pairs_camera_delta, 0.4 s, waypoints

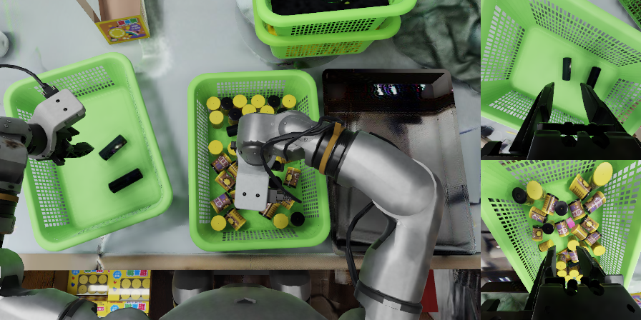R 31 12 604, 5 25 97, -99 -12 8, 32. L -297 -36 609, 23 -4 97, 71 68 -15, 39. Camera 708, 1 -21 -98

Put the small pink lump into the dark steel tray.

R: position x=-14 y=+15 z=+4 rotation rx=+1.0 ry=-2.6 rz=-15.5 grip=-5 | L: position x=+0 y=+0 z=+0 rotation rx=+0.0 ry=+0.0 rz=+0.1 grip=-1
